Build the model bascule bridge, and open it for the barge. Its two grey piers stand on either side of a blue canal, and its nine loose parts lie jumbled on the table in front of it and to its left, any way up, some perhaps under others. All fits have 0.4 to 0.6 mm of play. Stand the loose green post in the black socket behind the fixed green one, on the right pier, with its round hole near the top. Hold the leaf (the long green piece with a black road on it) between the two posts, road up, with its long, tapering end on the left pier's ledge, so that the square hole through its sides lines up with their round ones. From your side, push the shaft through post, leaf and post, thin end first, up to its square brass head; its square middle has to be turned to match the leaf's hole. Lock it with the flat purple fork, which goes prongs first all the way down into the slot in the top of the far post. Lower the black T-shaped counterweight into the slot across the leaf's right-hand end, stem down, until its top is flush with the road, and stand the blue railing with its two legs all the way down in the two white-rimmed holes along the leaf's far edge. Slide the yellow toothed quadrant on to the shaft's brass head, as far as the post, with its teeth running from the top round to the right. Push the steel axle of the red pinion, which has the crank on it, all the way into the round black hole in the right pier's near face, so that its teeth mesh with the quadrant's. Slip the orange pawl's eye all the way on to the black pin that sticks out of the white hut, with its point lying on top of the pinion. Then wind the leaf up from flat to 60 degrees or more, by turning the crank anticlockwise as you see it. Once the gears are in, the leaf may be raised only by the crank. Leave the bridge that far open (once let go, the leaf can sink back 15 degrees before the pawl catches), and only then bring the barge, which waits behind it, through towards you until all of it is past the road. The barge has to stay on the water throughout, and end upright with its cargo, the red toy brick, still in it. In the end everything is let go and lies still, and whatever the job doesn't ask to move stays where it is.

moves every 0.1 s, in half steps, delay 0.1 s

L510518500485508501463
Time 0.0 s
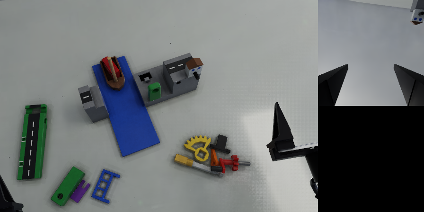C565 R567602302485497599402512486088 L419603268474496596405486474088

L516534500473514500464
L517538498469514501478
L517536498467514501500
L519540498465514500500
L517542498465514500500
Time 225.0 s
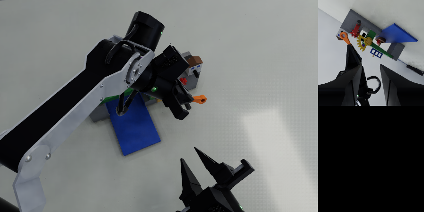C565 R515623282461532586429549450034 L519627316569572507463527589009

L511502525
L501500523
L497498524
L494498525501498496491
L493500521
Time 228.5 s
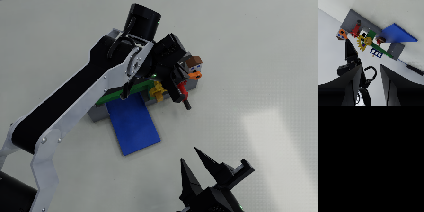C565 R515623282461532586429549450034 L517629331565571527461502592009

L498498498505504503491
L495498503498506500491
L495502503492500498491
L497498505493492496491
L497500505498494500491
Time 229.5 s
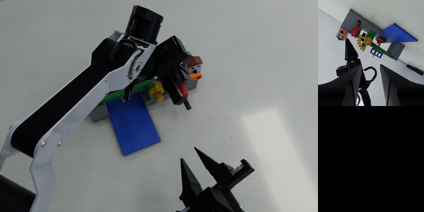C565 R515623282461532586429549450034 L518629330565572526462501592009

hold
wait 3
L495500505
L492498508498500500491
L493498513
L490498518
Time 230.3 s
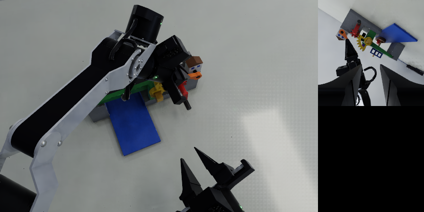C565 R515623282461532586429549450034 L517629331564572526462501592009

L487498520
L491498512
L494498507
L495498503
L495498503
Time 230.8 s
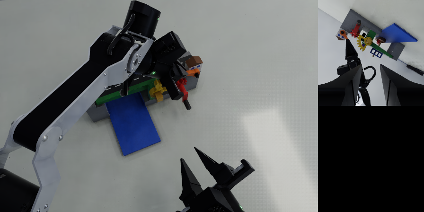C565 R515623282461532586429549450034 L516629333565572526462501592009

L497498503
L495500503
L495498503
L497500503
hold
L498500502
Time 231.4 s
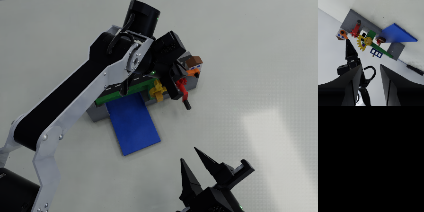C565 R515623282461532586429549450034 L516629333565572525462501593009

L498498502
L498500502
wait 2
L498500502500500500519
L498500502500500500519
L500500502500500500514
L510500494
L510500492
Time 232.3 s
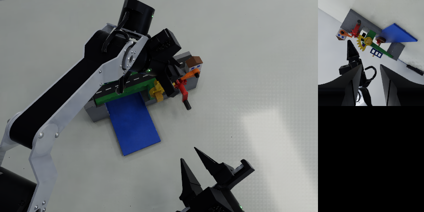C565 R515623282461532586429549450034 L514629335564572527460501592027

L508502494
L507500495
L486478491
L463458481
L459448482
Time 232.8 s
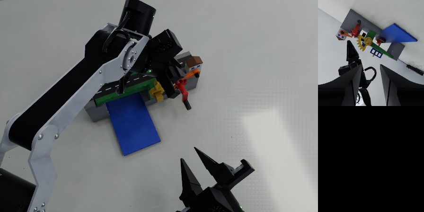C565 R515623282461532586429549450034 L513626332564572525463501593027

R506510518492506506500 L447448488
R510520535487510513500 L440456486
R516524547484514517500 L436458485
R518530545484514515500 L433458487
R518532545485514513500 L431456486
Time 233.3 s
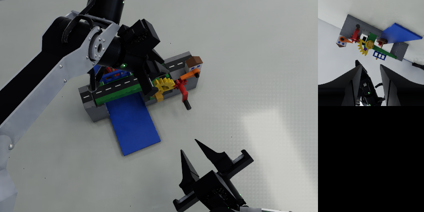C565 R517626290463537585419533451034 L499614328565572526463500593027

R518532545485512513500 L429458488
R516522530490508506500 L452472493
R516522530490510508500 L452472493
R512526536487510513500 L443468487
R517530543485512513500 L435460487
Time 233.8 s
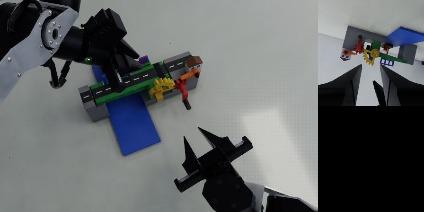C565 R519631298465542584413518454035 L486607325565572525463501593027

R516524528490508506500 L450468495
R516522530490510508500 L452466495
R513524534487510511500 L447466490
R516526538485510511500 L445464490
R511520531490508508500 L449466497
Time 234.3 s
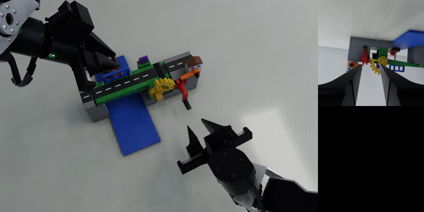C565 R522636304466547581410507458035 L475601323564572525463502593027

R506518530495508505500 L473480500
R500520529495504503500 L490492500
R498520526495502503500
R501516523
R500514518498504502500
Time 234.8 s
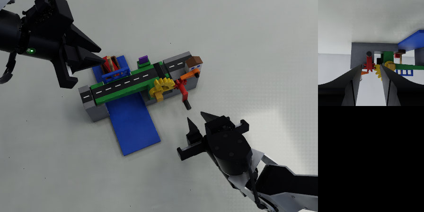C565 R522640310467548581408502461035 L472598323564572526462501592027

R500512516
R498510516498502502500
R498510516
R498510518498502502500
R501508513
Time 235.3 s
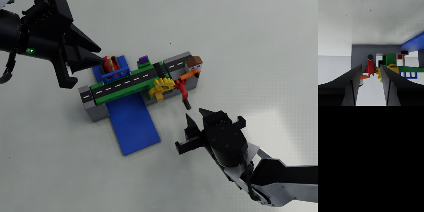C565 R522642313467549581407501462035 L472598323565572526462501592027

R503504507
hold
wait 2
R497508514
R491514523
R490516524
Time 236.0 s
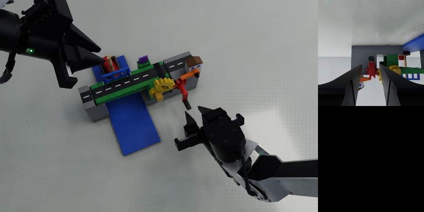C565 R521644316467549581407500463035 L472598323565572526462501592027

R493514521
R497510514
R497508512
R495508511
R495510513
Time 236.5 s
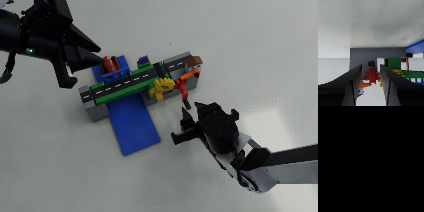C565 R520645319468550581407500463035 L472598323565572526462501592027

R495510513
R497508512
R498504508500498498465
R499502504500498498465
R500500502500500500479
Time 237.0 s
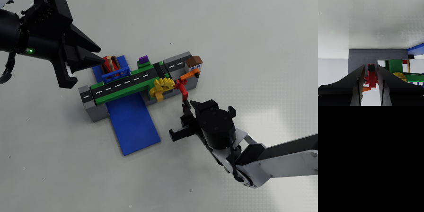C565 R519647321467550580407500462012 L472598323565572526462501592027

R500500500500500500488
R500500500500500500488
R500500500500500500488
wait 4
R505500503
R509500506
R516496510
R523492509
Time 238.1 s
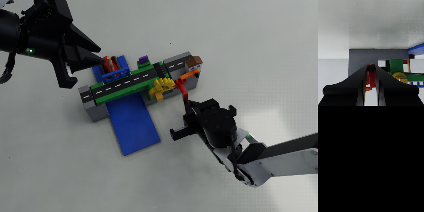C565 R519647322466550580408499461012 L472598323565572526462501592027

R526488512
R528486512
R523482509
R521478509
R517474508
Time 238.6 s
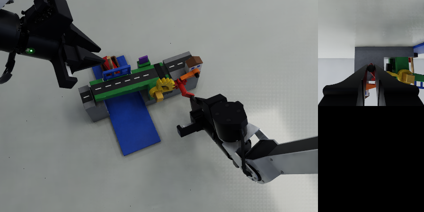C565 R524644324466551579408500461012 L472598323565572526462501592027

R513472507
R509470506
R505470505
R500468502
R494468501
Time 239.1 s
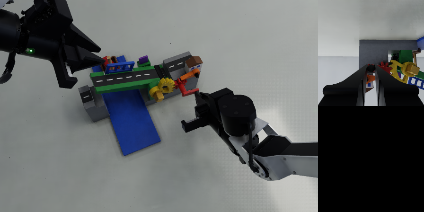C565 R526639324467551579408500462012 L472598323565572526462501592027

R488468499
R486468497
R482470496
R477470495
R475474494
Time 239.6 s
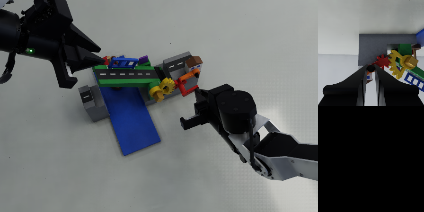C565 R525635324470552580407502464012 L472598323565572526462501592027

R469474491503498505490
R463478490503496505490
R458482488503494505490
R454488485501492506490
R454490485501492506490
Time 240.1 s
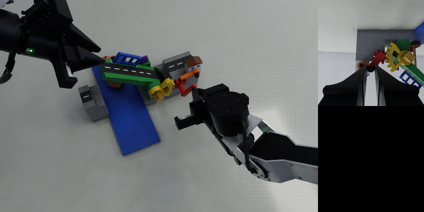C565 R520631322470550582406501465012 L472598323565572526462501592027

R464498488499492504490
R475506492
R483508494
R485510495
R490508498
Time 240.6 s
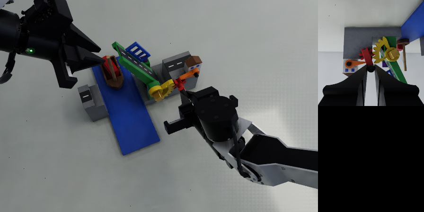C565 R515631320466550580408500462012 L472598323565572526462501592027

R490508498
R490510498
R492508498
R496504499
hold
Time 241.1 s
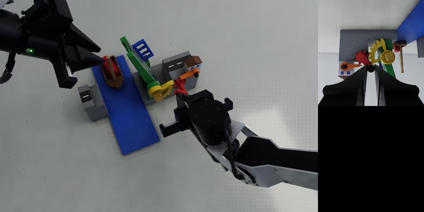C565 R513633319466550580408500461012 L472598323565572526462501592027

hold
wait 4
R502500502500502500530
R500500502500502500530
R500500500500500500523
R500500498500500500506
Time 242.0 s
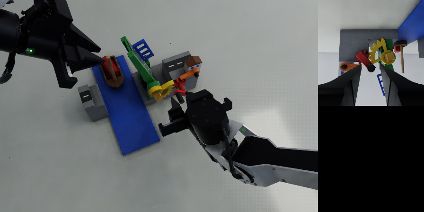C565 R513633320467550580407500462040 L472598323565572526462501592027

hold
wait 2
R511488480 L488524516504494493500
R519476461 L475546529507490485500
R522468448 L464564533506486483500
R513474462 L473556520501490488500
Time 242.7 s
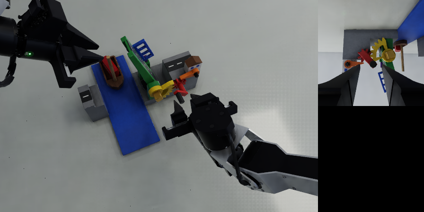C565 R516630315468550580407500463041 L469603328569564534457499590027

R529492474 L475554519503490488500
R548508480 L473556527505488485500
R558516480 L470560526505488485500
R546510486 L473550520505492489500
R524502493 L490546518502494492500
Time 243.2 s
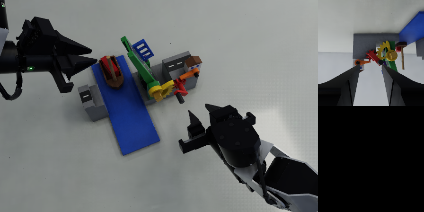C565 R525631310468550580407500463041 L463614334572554543450499587027

R507498497 L504538517499496494500
L511532515501498494500
L509526512
L508522510
L508518508498500498500
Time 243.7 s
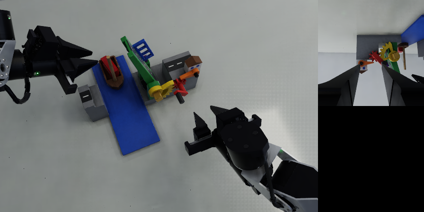C565 R526631309468550580407500463041 L462620338573551546447500585027

L510518509501498496500
L508516508
L509518506
L507516506
L507510504
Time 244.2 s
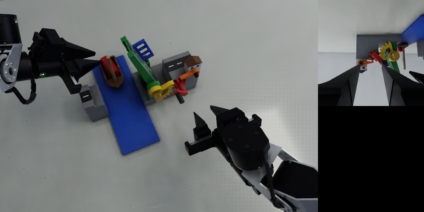C565 R526631309467550580407500463041 L463623339573550547446500584027

L506504501
L504502501
L504502501
L504502501
hold
hold
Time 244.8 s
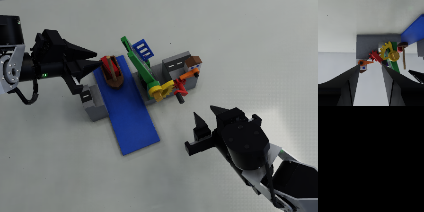C565 R526631309467550580407500463041 L464623339573550546446501584027

hold
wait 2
L511506507
L520512511
L524516512
L519514508
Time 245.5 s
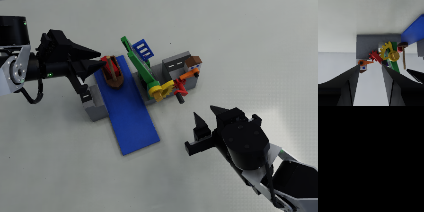C565 R526631309467550580407500463041 L467625341574550546447501584027

L511508507
L508504508
L508504508
L510506509
L510508509
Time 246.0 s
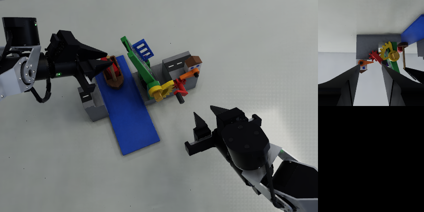C565 R526631309467550580407500463041 L470627342574550546447501584027

L508506508
L505502505500500498472
L502500502500500498472
L500498502502500500486
L498500500502500500492
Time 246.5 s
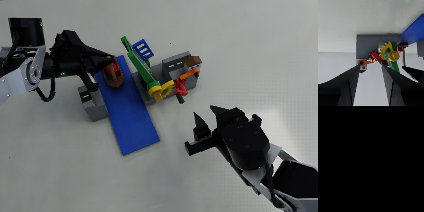C565 R526631309467550580407500463041 L471628343574550546446501584009

L498500500502500500492
L498498502500500500492
hold
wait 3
L508498483
L513498468498500500492
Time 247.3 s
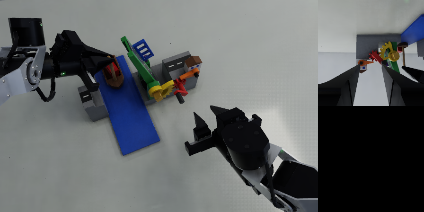C565 R526631309467550580407500463041 L471628343574549547446501584009

L521502453
L524500448496500499492
L525500442
L526500440
L526500438
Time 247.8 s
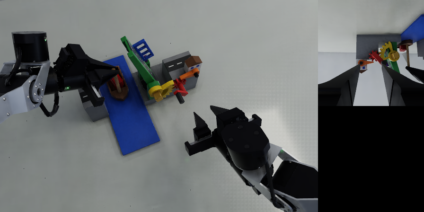C565 R526631309467550580407500463041 L475628332574550546446503584009

L529500437
L527500434
L527500434
L527500436
L527500436
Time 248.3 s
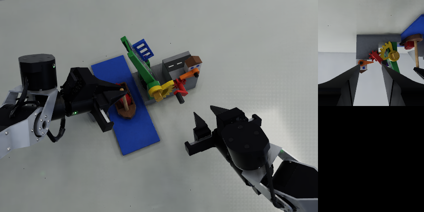C565 R526631309467550580407500463041 L481628318574550546446503584009

L526500440
L522500448
L518500457
L510500474
L509500479
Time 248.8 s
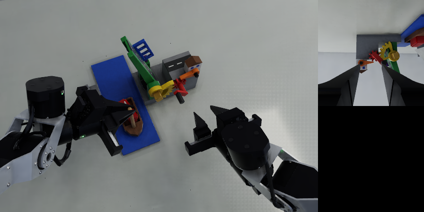C565 R526631309467550580407500463041 L486628307574550545446503584009

L508500481
L511500478
L509500479
L508500481
L508500483
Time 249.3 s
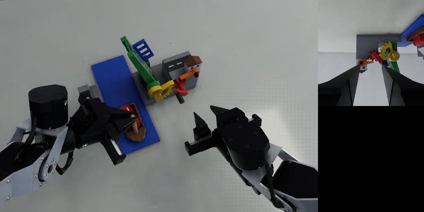C565 R526631309467550580407500463041 L487628303574550545446503584009

L508500483
L505500487
L504500493500500500528
L501500496500500500528
L500500498500500500520
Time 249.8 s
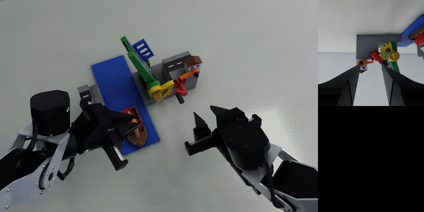C565 R526631309467550580407500463041 L488628301574550545446503584033

hold
hold
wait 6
L478486487
L454472475
L452470477
